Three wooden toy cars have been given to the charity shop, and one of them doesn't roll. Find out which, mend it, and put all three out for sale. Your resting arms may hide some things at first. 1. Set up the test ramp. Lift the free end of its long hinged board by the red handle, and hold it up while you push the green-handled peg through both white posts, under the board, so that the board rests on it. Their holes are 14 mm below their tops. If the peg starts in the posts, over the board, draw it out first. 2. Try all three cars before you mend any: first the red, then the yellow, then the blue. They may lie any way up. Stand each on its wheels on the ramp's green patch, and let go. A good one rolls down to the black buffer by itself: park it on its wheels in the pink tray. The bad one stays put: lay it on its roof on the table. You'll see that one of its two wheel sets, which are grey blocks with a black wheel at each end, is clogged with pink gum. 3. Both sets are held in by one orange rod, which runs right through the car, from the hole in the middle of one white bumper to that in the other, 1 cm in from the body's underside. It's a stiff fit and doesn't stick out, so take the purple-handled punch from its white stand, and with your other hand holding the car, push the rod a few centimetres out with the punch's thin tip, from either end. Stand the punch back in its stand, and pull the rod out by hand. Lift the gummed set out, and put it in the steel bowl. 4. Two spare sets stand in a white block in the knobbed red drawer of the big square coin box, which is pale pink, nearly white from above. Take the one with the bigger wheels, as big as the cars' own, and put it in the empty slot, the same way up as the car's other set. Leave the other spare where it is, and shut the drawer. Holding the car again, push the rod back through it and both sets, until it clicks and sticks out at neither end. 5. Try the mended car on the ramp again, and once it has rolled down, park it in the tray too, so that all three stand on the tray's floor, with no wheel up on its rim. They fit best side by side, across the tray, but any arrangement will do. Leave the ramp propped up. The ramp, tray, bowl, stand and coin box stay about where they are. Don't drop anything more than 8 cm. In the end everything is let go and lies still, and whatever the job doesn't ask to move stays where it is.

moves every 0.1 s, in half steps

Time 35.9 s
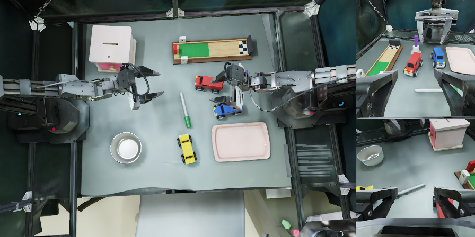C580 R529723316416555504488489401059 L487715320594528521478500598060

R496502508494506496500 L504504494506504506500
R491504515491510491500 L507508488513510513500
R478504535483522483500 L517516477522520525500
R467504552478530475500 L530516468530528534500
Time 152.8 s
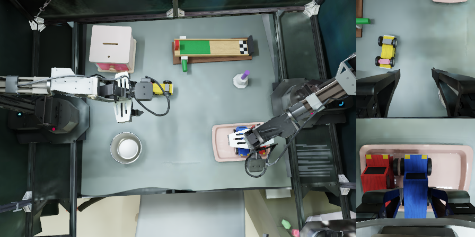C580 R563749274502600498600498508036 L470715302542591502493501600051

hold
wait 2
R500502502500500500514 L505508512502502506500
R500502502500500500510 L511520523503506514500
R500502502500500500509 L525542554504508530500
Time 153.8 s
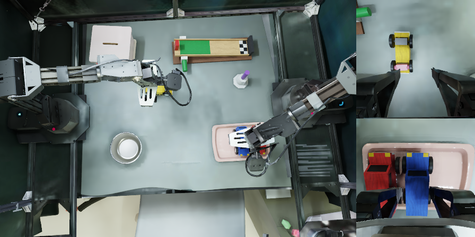C580 R564747275503600499600497508045 L479731319509600502503498600051

R493408516502510504500 L528570572494504528500
R493414546504530506500 L515550541497502514500
R496430570506548506500 L507534520
R497448586506556504500 L504514506
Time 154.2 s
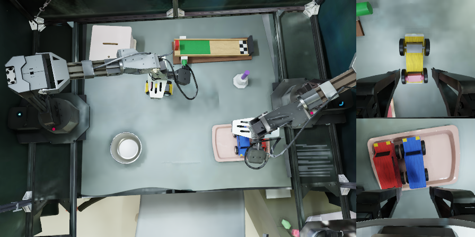C580 R564735283501600501599499488045 L482740326500600500505500600051

R500458588506558504500 L502502504
R503468586508558501500
R507472585508558499500 L498498502
R507478583508558497500 L496498504
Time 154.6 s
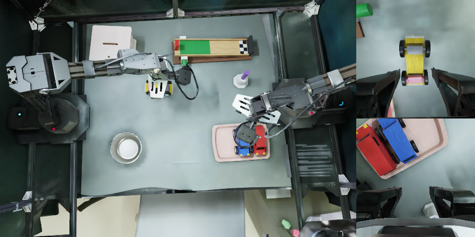C580 R564730299502600505589500454045 L482741326500600500505500600051

R505480580508558495500 L498498502
R503482576508558493500 L498498502
R501482576508558493500 L498498502
R501488574511558491500 L498498502
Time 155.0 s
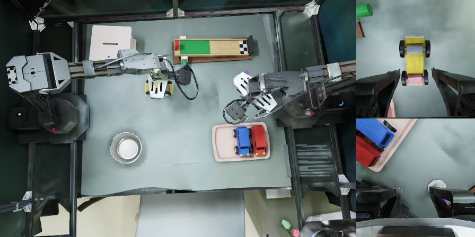C580 R566728312510599508566499425045 L482741326500600500505500600051

R501490574511558489500 L498498502
R501492574509556487500 L496498502
R499494574509556485500 L498498502
R499498574509556483500 L498496500
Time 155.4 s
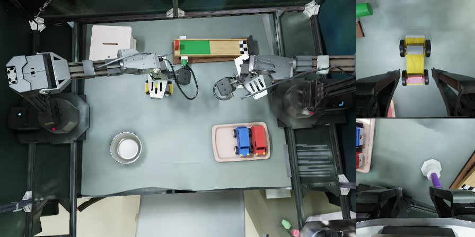C580 R567728325522597507536498407045 L482741326500600500505500600051

R499500574509556483500 L500496502
R500504564507548484500 L500496502
R500510556505540486500 L500496502
R498516532502522492500
